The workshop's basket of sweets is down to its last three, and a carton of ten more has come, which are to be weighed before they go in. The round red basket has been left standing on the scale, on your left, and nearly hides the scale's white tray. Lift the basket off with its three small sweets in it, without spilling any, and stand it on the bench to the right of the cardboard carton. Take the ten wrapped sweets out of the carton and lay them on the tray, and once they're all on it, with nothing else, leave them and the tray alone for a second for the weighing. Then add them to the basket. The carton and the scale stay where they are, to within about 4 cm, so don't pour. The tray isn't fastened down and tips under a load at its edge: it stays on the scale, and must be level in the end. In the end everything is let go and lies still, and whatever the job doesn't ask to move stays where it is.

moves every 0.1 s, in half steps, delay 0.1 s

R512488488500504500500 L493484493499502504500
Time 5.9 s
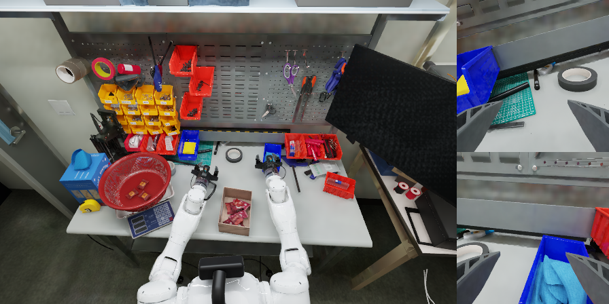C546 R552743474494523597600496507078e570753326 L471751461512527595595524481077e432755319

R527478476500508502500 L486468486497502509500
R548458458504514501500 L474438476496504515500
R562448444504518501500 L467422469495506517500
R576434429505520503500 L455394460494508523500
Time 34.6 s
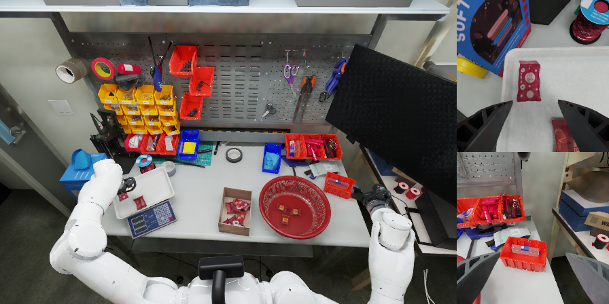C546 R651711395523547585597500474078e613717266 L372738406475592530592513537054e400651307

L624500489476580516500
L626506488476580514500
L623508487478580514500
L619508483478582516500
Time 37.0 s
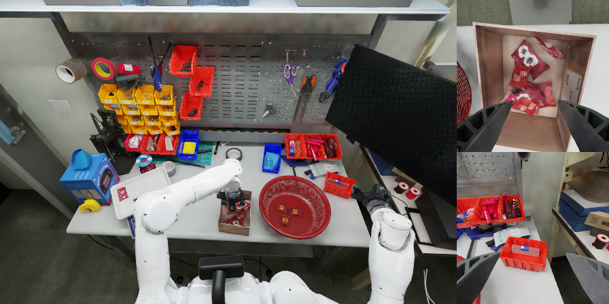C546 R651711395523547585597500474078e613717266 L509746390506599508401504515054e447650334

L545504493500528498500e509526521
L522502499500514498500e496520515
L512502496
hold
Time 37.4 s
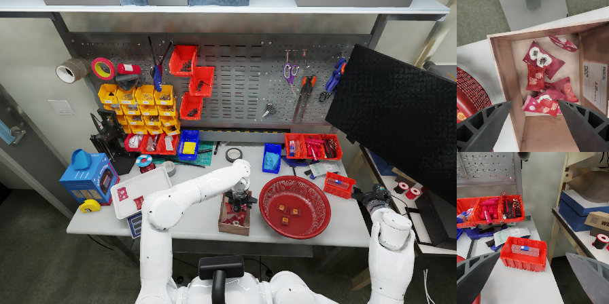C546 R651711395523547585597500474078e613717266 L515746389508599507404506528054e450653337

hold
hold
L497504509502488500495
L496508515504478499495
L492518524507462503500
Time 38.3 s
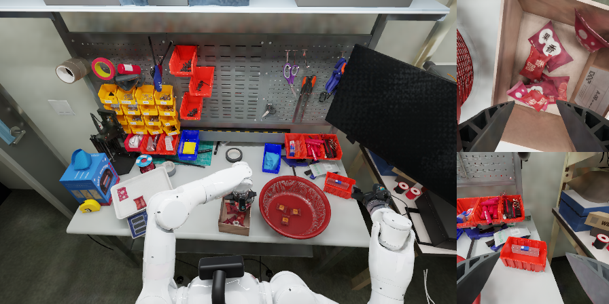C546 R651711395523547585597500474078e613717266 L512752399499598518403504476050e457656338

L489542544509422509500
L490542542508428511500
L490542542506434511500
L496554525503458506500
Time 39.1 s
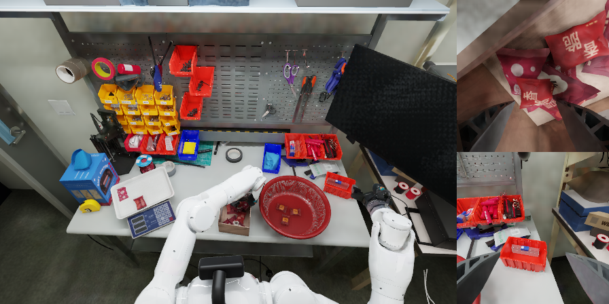C546 R651711395523547585597500474078e613717266 L510770409480596519434501425050e472674343

L498508500e493512507
L503504495
L502502498
hold
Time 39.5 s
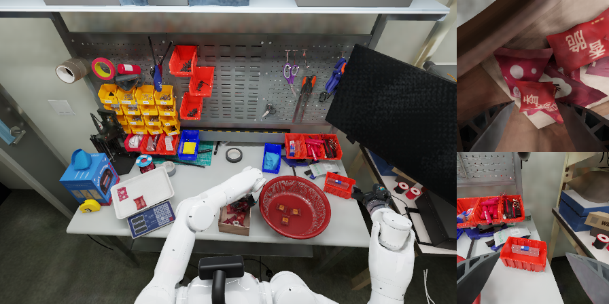C546 R651711395523547585597500474078e613717266 L509770409479596519434501424049e472676344

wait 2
L502502498500500500460
L502500498500500500460
L502500500500500500464
L500500500500500500465
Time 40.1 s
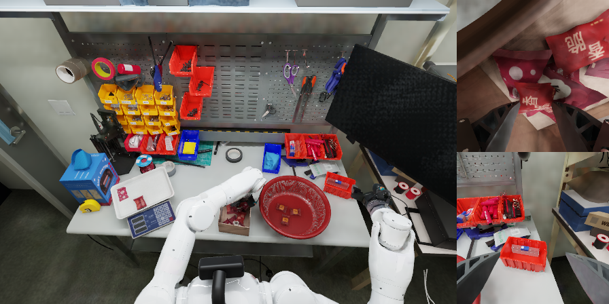C546 R651711395523547585597500474078e613717266 L509771409479596519435501424035e472676344

L500500500500500500466
hold
L500480498
L499460496
L499428492504500497490
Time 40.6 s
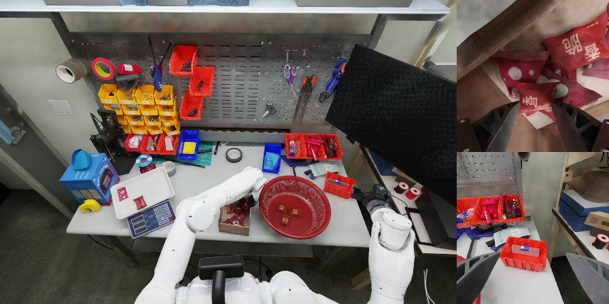C546 R651711395523547585597500474078e613717266 L510767408479596518434500424035e470672343

L498408488506500497490
L475388486512502496490
L455382483516504498490
L409414502514508502490
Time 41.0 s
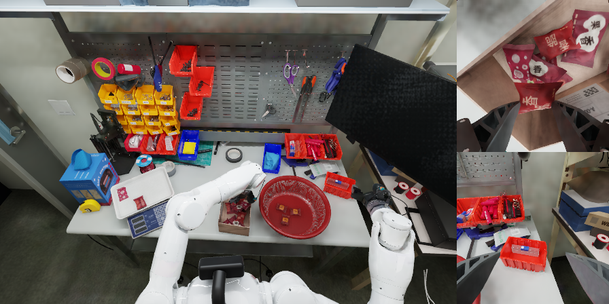C546 R651711395523547585597500474078e613717266 L505748404482595524434506425035e461660339

L378454521513510506490
L353482531509510509490
L355490533507510509490
L355494533507510509490
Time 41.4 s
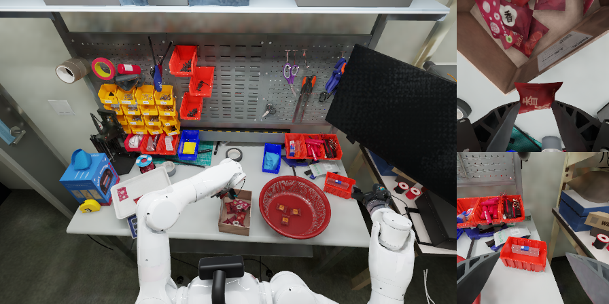C546 R651711395523547585597500474078e613717266 L480742410480592533427509432035e443650333

L355496533508510511490
L355494531506508511490e412504479
L355494531506508509490e413510477
L359498530505508507490
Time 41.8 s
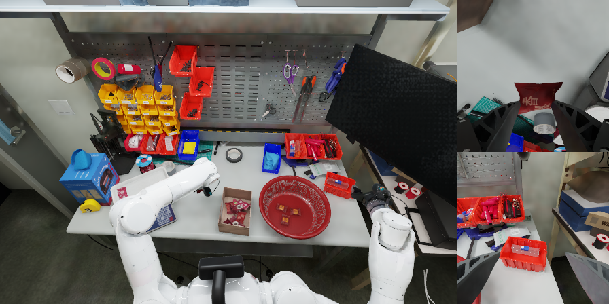C546 R651711395523547585597500474078e613717266 L452741417476588540421506439035e427649329

L357498531506508509490
L357496532506508511490
L355496531506508511490
L361504532506506509490e436530480
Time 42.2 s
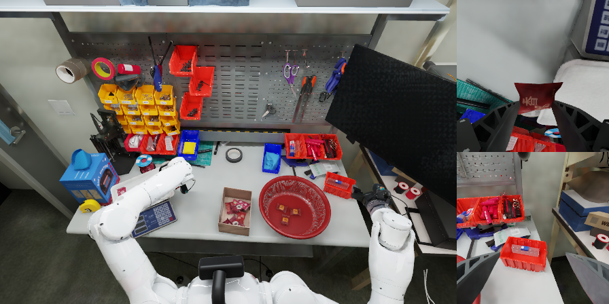C546 R651711395523547585597500474078e613717266 L424740424473585546416502446035e414651324

L365514531506504509490e441536485
L411548526
L448572518500500502490
L477568510
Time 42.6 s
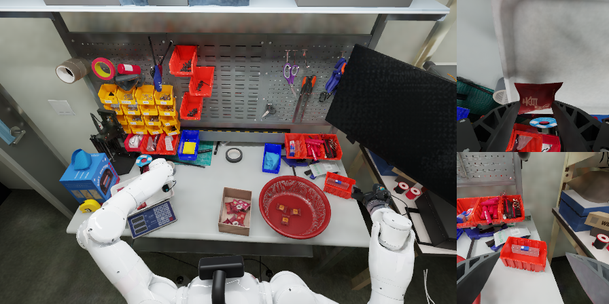C546 R651711395523547585597500474078e613717266 L406747431471582550414501449035e407657323

L486554500
L494526501
L494510501
L494498503
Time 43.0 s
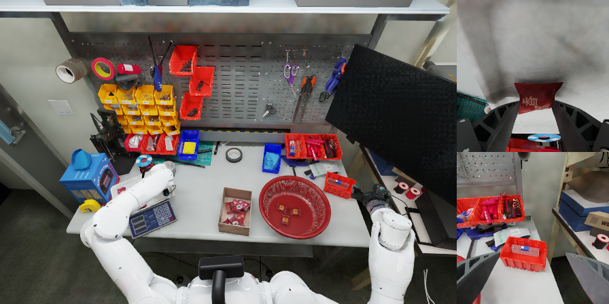C546 R651711395523547585597500474078e613717266 L405754431471582549414500448035e406660326

L496498501
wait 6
L500500500500500500516
L500500500500500500516
L501482496500500500514
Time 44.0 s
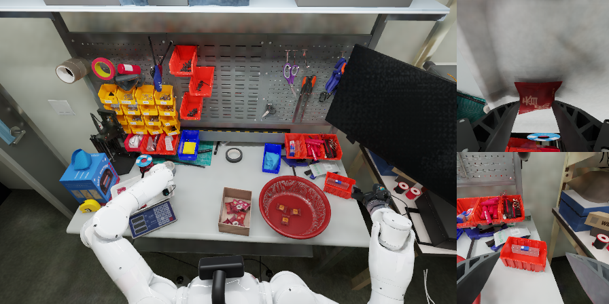C546 R651711395523547585597500474078e613717266 L404753431470582549414500448048e406659325

L505462491
L522436482500502498500
L539422476499506496500
L580438467495516493500
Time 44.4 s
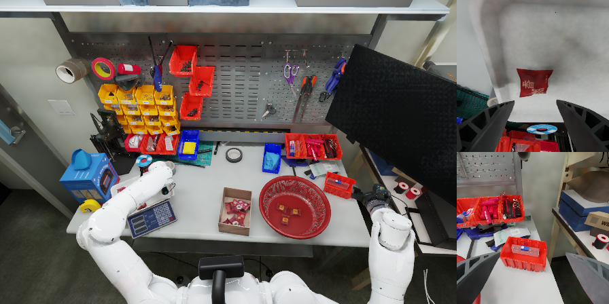C546 R651711395523547585597500474078e613717266 L408743427472583548414500450050e406656322

L613462458491522491500
L634488453487528492500
L639500454485530492500
L636508452483530493500e517498516
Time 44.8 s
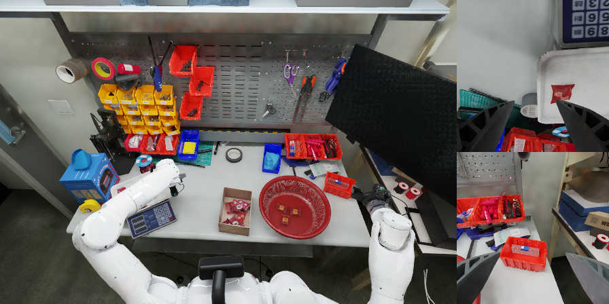C546 R651711395523547585597500474078e613717266 L432740418485589544406502465050e408651319

L636508452485530492500e520502521
L640512452483530493500
L640514450481530495500
L638512452483528497500
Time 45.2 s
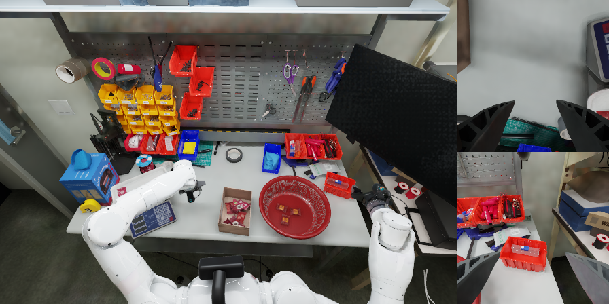C546 R651711395523547585597500474078e613717266 L459742408498594534401503485050e415650323

L634510453483528497500
L636510452482530499500e559508543
L637510454482530499500e566516546
L638512452483528497500
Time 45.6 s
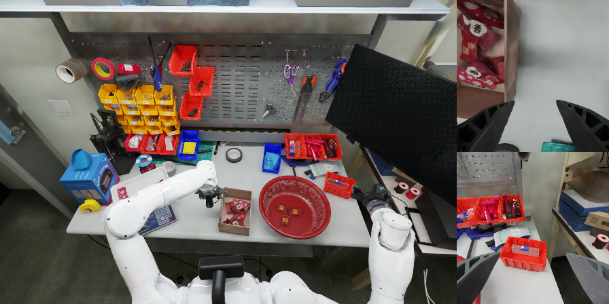C546 R651711395523547585597500474078e613717266 L486744398505598522400504504050e427650330

L630512453484528499500
L611510460486524500500
L596508469488520502500
L569506477490514502500
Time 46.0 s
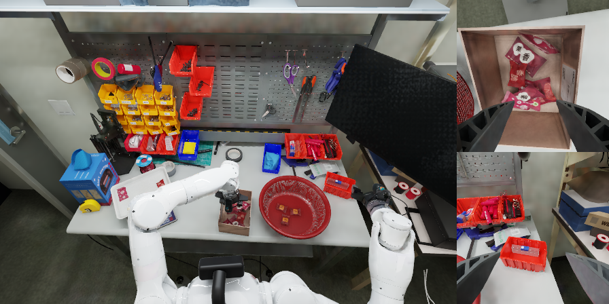C546 R651711395523547585597500474078e613717266 L508746390507599510402505520050e440653336

L552504484494510499500e531524519
L523502494e508518513
L513502494
L504500499
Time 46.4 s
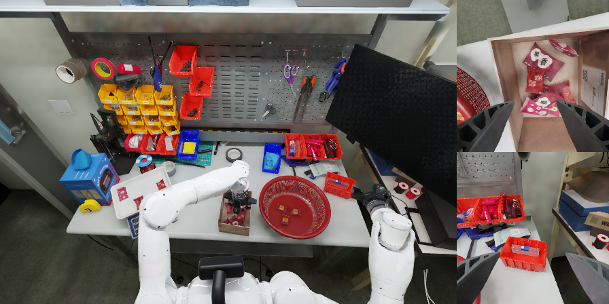C546 R651711395523547585597500474078e613717266 L514747388507599507403505524050e446656339

L504500499
L504500499
L504500499
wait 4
L500520500500500502496
L500542502501502504500
L498578502499504506500
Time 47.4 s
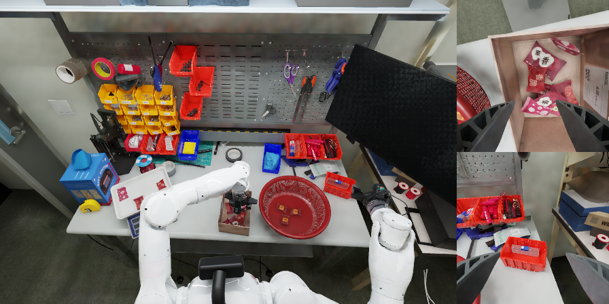C546 R651711395523547585597500474078e613717266 L515750388507599508403505525047e447658340

L496600503499504508500
L494604499499502508500
L495596497e506556527
L495572495e499546520
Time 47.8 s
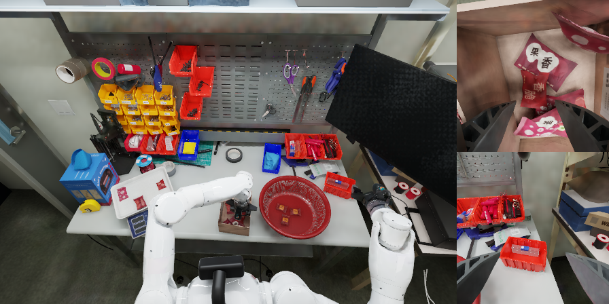C546 R651711395523547585597500474078e613717266 L514768390502599510404500527046e450665344

L500552490
L499524496
L498510498
hold
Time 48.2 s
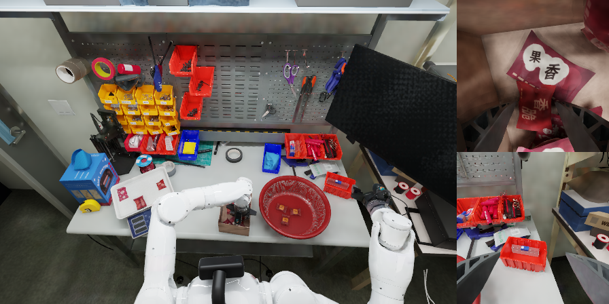C546 R651711395523547585597500474078e613717266 L515774389503600508404501527046e450670346

hold
L496502499
L496502499
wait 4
L498502500500502500460
L498502500500502500460
L498502498500500500467
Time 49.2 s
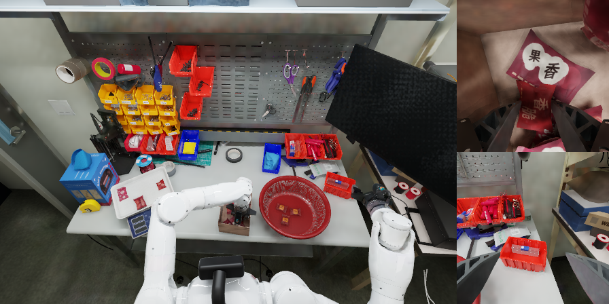C546 R651711395523547585597500474078e613717266 L515774389503600509404501528034e450670346

L498502498500500502467
L498502498498500502468
hold
hold
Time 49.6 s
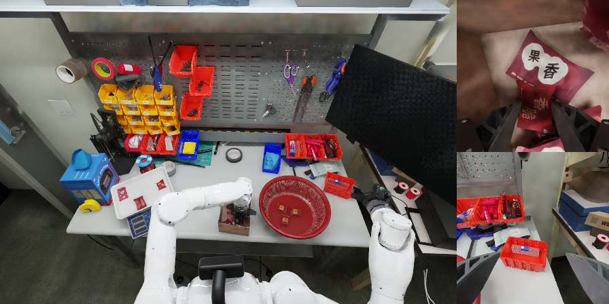C546 R651711395523547585597500474078e613717266 L514774389503600508404500527033e450670346

hold
hold
L498482500
L498462500
L497424507
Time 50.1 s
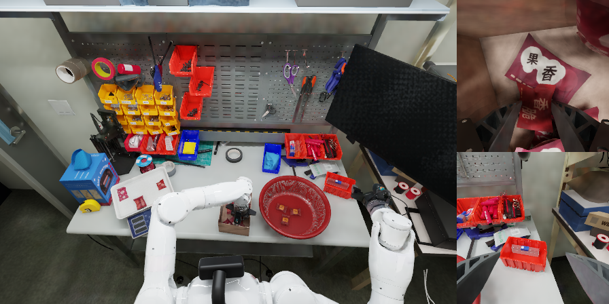C546 R651711395523547585597500474078e613717266 L514772388501600507404499528033e450668345

L496400513
L481376523506498497490
L468366525506496497490
L423396528507488495490e423462472
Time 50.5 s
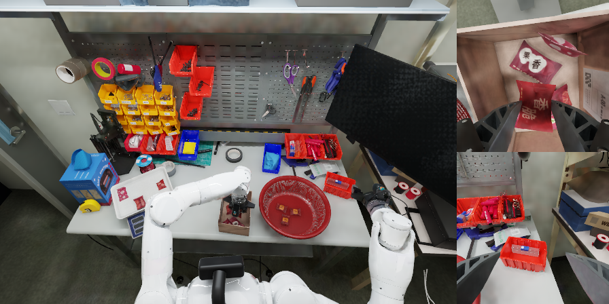C546 R651711395523547585597500474078e613717266 L509751390502600507404500527033e443661341

L390432531509482493490e392480470
L364468525507478493490
L360482522507476495490
L357492518507476495490
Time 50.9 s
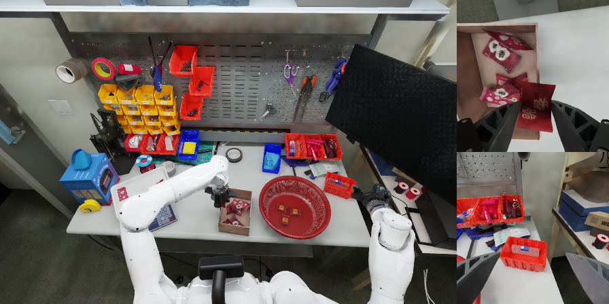C546 R651711395523547585597500474078e613717266 L484743396504599513401502513033e424657334

L359492520507476495490
L359490520507476495490
L360490522509476494490
L359490520509476494490
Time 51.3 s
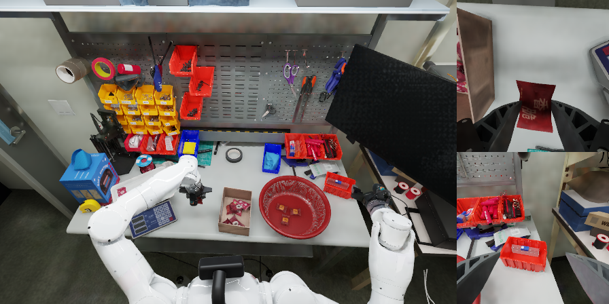C546 R651711395523547585597500474078e613717266 L455741400504598520400505496033e405660324

L359490520509476494490
L360490522509476494490
L358490522509476494490
L356490523510474496490
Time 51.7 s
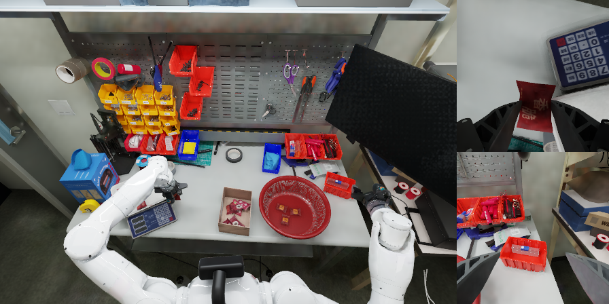C546 R651711395523547585597500474078e613717266 L426740404503597526402508481033e393666314

L358490522510474496490
L358490522510476496490e469538470
L356490523510474496490e474538478
L362500524510476496490
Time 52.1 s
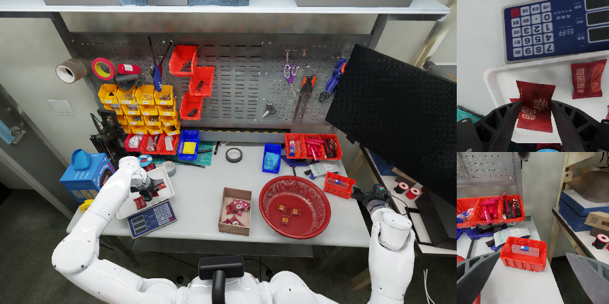C546 R651711395523547585597500474078e613717266 L397739408499595532407511465033e386673308

L370510524510478498490
L414542520506484499490
L458568515502492498490
L487566508
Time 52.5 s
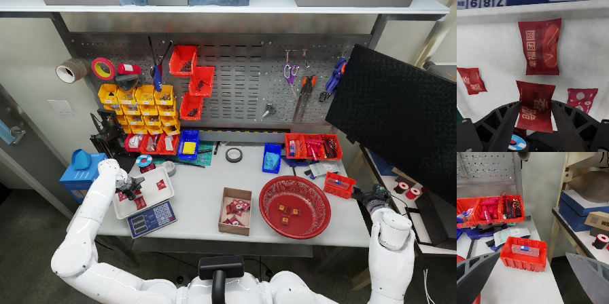C546 R651711395523547585597500474078e613717266 L379747413496593536411513456033e384678307

L492548503
L498520502
L500504502
hold
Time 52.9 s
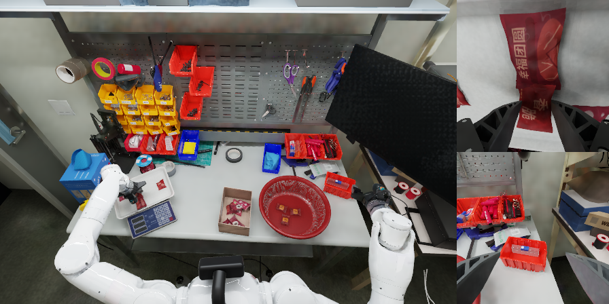C546 R651711395523547585597500474078e613717266 L378753413496593535411513455033e384681308

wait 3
L500498502502498500516
L500498500502498500516
L499478496500500500514
L501458494
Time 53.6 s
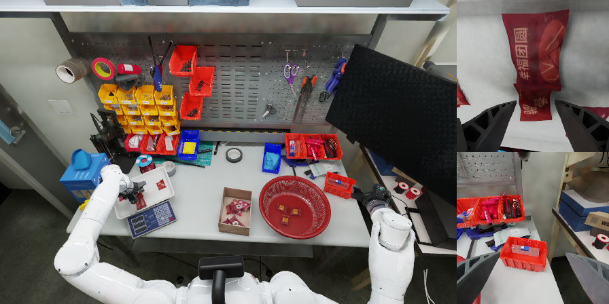C546 R651711395523547585597500474078e613717266 L379752412496593535412513455048e384680307

L515430490
L530412485
L576434478499498496500
L615464472495496495500
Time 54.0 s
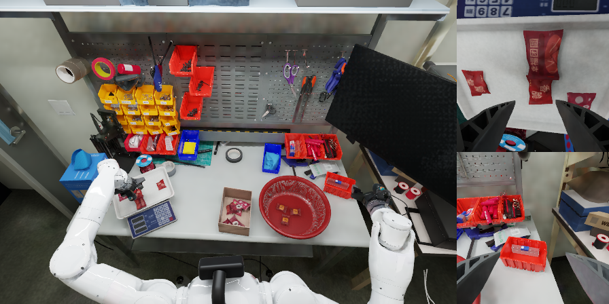C546 R651711395523547585597500474078e613717266 L385738409497594535413515453048e384676306

L639494468493496495500
L641504470493496497500
L640514466493496497500
L640512466493496495500
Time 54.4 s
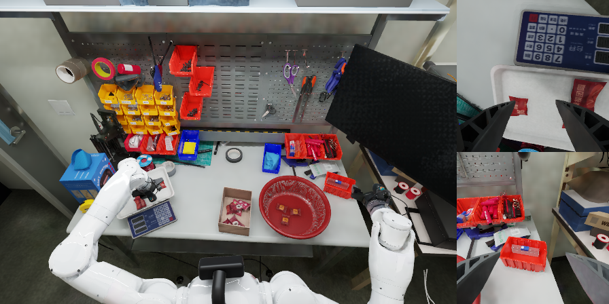C546 R651711395523547585597500474078e613717266 L414739403499595531416516448048e387671308

L642510466493498495500
L641510468493498497500
L643512468493496497500e551456543
L640514466493496495500e558456546
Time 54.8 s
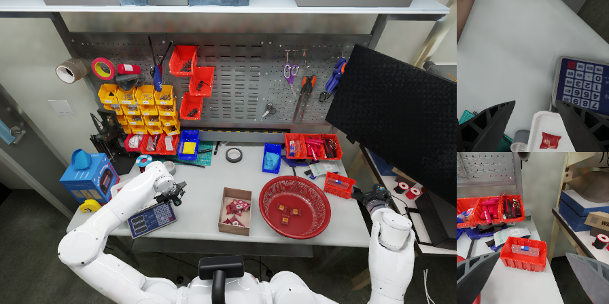C546 R651711395523547585597500474078e613717266 L443741396503597526419518444048e395665315

L636512466493496497500
L637512468493496497500
L643512468493496495500
L642514466493496495500
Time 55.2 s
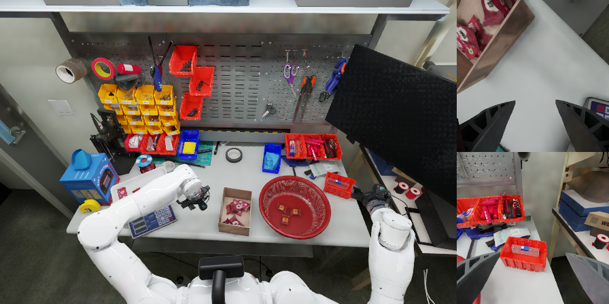C546 R651711395523547585597500474078e613717266 L471743390506598521423518439048e408659325

L639514468493496495500
L635514469493496495500
L615510474493496497500
L598508479493496497500
